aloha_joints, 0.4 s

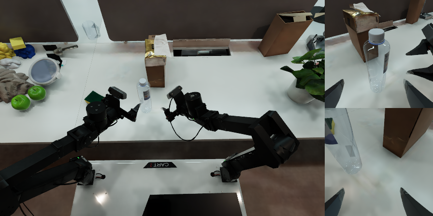R joints 35 83 31 19 -4 -4, 309 -63 100, 64 57 -52, 67 -75 0, 84. L joints -36 49 23 12 -2 2, 271 111 191, 79 -55 -29, -57 -82 0, 84. Camera -156 -20 835, 51 -1 -86, -2 -100 0
[-0.636, 0.862, 0.402, 0.210, -0.039, 0.030, 0.99, 0.612, 1.445, 0.538, 0.326, -0.076, -0.073, 0.99]

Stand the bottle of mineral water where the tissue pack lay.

[-0.642, 0.746, 0.426, 0.052, -0.048, 0.022, 1.00, 0.612, 1.445, 0.538, 0.326, -0.076, -0.073, 1.00]
